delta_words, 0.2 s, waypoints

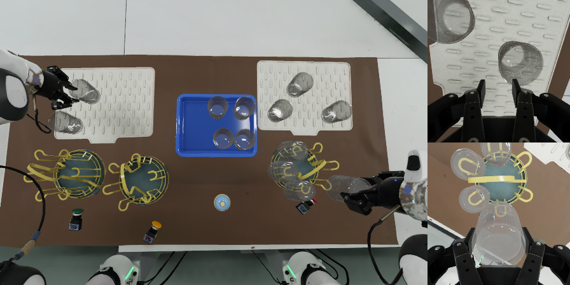R 393 565 -61, -6 100 -1, 84 6 55, 68. L -480 705 250, 5 99 9, -13 -9 99, 40. Camera 856, 2 99 12, 100 -2 0

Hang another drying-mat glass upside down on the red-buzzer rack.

R right 11 near 10 tipright 3 close 40 L left 12 down 18 away 4 tipnear 2 tipleft 4 close 1
